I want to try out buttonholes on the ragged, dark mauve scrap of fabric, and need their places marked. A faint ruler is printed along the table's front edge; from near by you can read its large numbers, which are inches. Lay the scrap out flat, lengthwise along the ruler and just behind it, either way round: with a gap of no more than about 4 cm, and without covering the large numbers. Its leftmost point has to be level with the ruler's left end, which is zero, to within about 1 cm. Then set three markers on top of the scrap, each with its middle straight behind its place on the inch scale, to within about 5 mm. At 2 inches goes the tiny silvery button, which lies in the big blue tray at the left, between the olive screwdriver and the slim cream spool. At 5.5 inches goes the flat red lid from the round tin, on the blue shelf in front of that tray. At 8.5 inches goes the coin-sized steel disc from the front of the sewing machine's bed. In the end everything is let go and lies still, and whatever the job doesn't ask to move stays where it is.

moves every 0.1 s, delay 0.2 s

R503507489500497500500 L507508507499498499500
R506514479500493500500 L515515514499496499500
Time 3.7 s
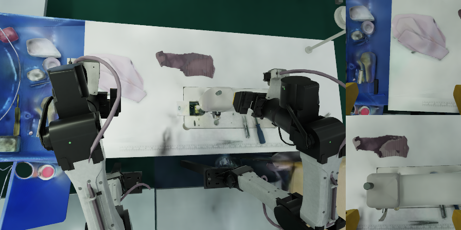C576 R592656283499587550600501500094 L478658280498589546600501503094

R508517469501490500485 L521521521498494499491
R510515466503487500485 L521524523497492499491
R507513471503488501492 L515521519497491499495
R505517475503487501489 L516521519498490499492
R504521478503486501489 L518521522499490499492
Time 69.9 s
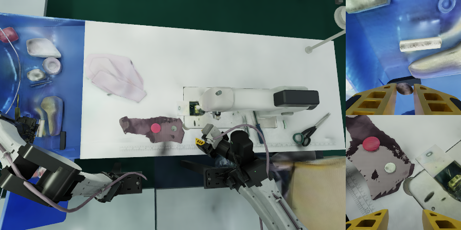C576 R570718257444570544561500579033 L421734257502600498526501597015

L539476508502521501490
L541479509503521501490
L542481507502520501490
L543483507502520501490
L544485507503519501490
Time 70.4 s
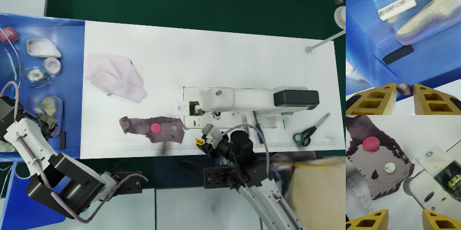C576 R570718257444570544561500579033 L437726259502600498551501586015

L545486506502519501490
L545486506502519501490
L545487506503519500490
L543489504502518500490
L544490503502518500490
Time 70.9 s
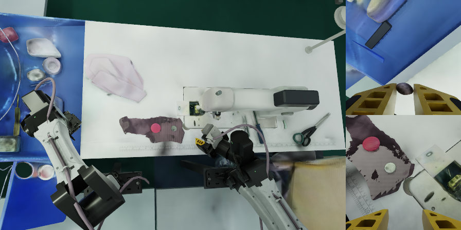C576 R570718257444570544561500579033 L454722260501600498571501571015

L546491502502519500490
L543491501502517500490
L543492500503517500490
L544494499502517500490
L541494497502515500490
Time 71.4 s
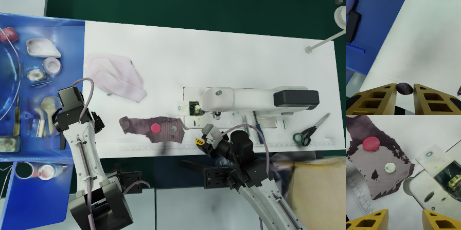C576 R570718257444570544561500579033 L471721261501600498587501549015

L540495496502515499490
L541496495502515499490
L538496495501514499490
L535496495501512499490
L530496495501509499490
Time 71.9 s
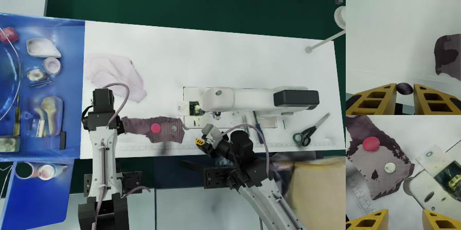C576 R570718257444570544561500579033 L487721260500600498597501525015

L526496495502508499490
L521495496502506499490
L518495496502505499490
L516495497501504499490
L514495497501503499490
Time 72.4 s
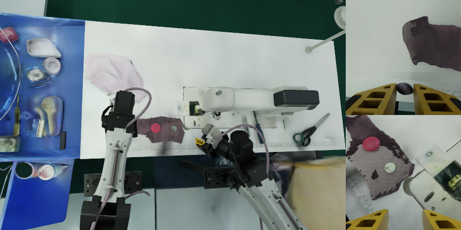C576 R570718257444570544561500579033 L497721259499600498600501510015

L513495497501503499490
L513495498502503499490
L513496498502503499490
L511496498
L508496498
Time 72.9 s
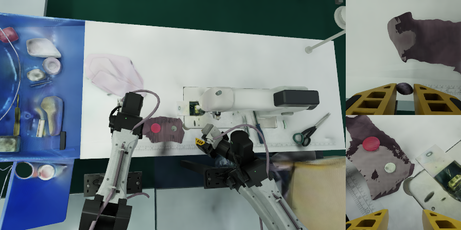C576 R570718257444570544561500579033 L502721258499600498600501504015

L506496498
L505496499
L504496499
L504496499
L504496499
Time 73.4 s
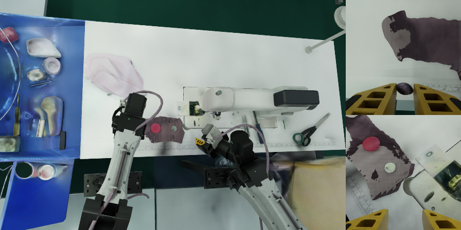C576 R570718257444570544561500579033 L503721258499600498600501502015

L504496499
L503496500
L502497500
L501498500
hold
hold
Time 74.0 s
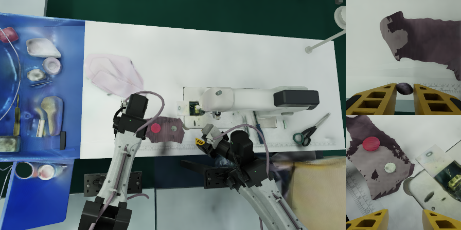C576 R570718257444570544561500579033 L504720258500600499600500503015

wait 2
L506510508
L509519514
L510525515
L508525510
L507522507
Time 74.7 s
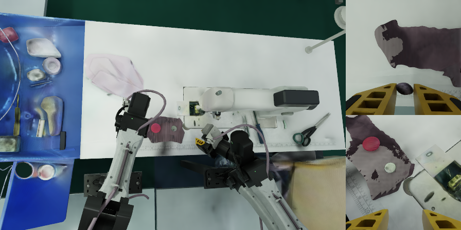C576 R570718257444570544561500579033 L506723261500600501600500502015

L504518504
L502517501
L500516499
L499517497
L499517496497500501490
